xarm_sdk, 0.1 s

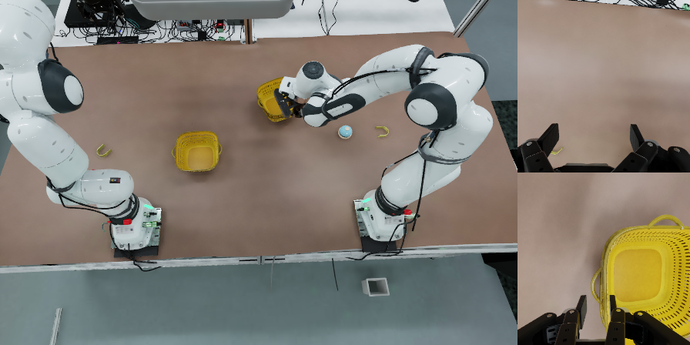R 425 -171 132, 22 8 -97, 89 40 23, 31. L 630 534 432, 4 -2 -100, 8 -100 2, 88. Camera -303 -4 1197, 37 -1 -93, -3 -100 -1
right.set_servo_cartesian([424.7, -171.0, 132.3, 166.6, 0.7, 114.0])
right.set_gripper_position(303)
left.set_servo_cartesian([630.5, 533.8, 432.2, 178.7, -2.4, 4.5])
left.set_gripper_position(850)

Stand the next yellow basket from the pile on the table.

right.set_servo_cartesian([437.5, -161.1, 100.9, 166.2, -0.1, 113.6])
